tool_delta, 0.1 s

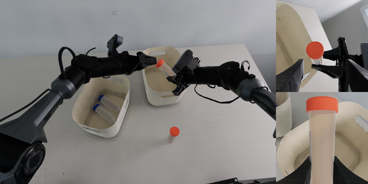R 132 540 402, -57 67 49, 56 -12 82, 28. L 31 459 398, 86 34 39, 49 -78 -39, 60. Camera 733, 0 85 52, 100 0 0

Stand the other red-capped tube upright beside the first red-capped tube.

R520498485499506496472 L503505501500501501501
